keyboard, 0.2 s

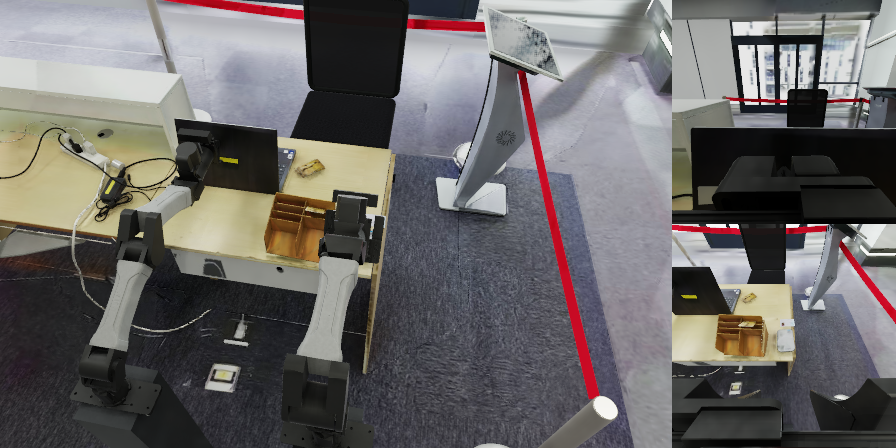R 37 817 641, 14 65 75, 98 0 -18, 74. L -384 914 1152, 17 -7 98, 99 -1 -17, 0. Camera 1087, 0 75 66, 100 0 0

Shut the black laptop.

L> a3 f3 w5 i3 l1
